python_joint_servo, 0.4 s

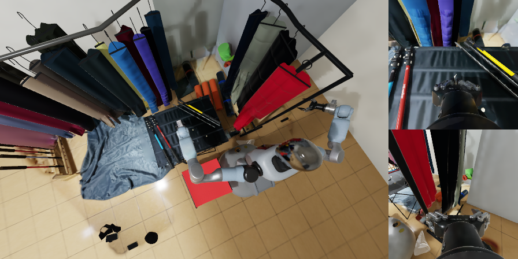R joints -112 40 107 92 30 -25 -80, 294 -580 212, 71 39 -59, 48 -88 0, 104. L joints 135 23 -87 -76 -103 36 -3, 624 486 62, 53 -4 -85, -7 -100 0, 8. Camera 219 509 1412, 21 -9 -97, -42 -91 0
right.servo_j([-1.947, 0.703, 1.871, 1.609, 0.527, -0.443, -1.399])
right.gripper.move(0.104)
left.servo_j([2.362, 0.403, -1.512, -1.332, -1.797, 0.632, -0.061])
left.gripper.move(0.008)

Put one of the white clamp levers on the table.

left.servo_j([2.326, 0.489, -1.415, -1.226, -1.871, 0.591, -0.027])
left.gripper.move(0.000)
